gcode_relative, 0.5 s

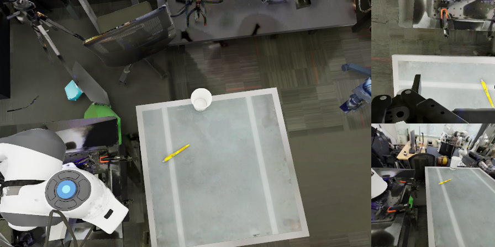R 255 -75 436, -13 -15 -98, -2 99 -15, 88. Camera 496 -25 1256, 2 18 -98, 99 -12 0

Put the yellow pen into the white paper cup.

G91 G1 X56.0 Y37.0 Z-96.6 A2.7 B-3.5 C7.1 S88.0
